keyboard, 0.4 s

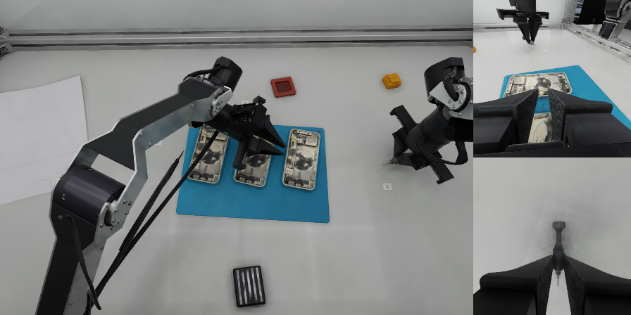R 357 600 271, 3 100 5, 37 4 -93, 16. L 93 587 288, 83 51 -22, -28 4 -96, 19. Camera 636, 0 91 41, 100 0 0

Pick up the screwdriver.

R> a5 f9 s2 e1 x16 L> x1
